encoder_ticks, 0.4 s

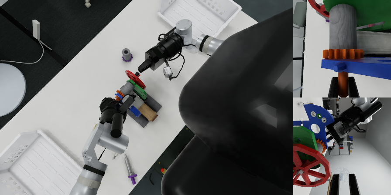R joints -32 -30 9 -61 -126 78 68, 362 -93 240, 15 99 1, -3 0 100, 18. L joints -48 56 -63 -111 22 42 103, 364 91 153, 47 -41 -78, -86 -2 -51, 16. Camera 170 86 932, 13 -14 -98, -75 -66 0
1687,1712,2147,1354,609,2933,2819,18,1506,2687,1336,785,2296,2525,3220,16

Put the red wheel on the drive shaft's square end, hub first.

1701,1701,2143,1324,607,2929,2830,17,1506,2687,1336,785,2296,2525,3220,0
